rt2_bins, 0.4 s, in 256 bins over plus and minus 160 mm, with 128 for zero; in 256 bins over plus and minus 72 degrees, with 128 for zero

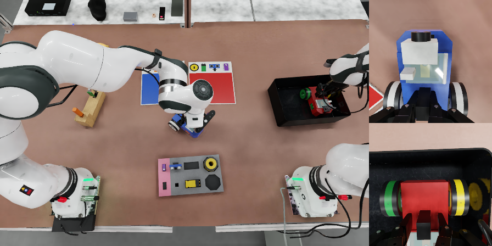R 423 -672 76, 0 -1 -100, 6 -100 1, 42. L 297 26 76, 14 16 -98, -76 65 0, 19. Camera -56 18 936, 36 1 -93, 0 -100 -2

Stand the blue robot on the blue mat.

0 129 128 127 128 128 128 136 168 152 144 128 128 134 253
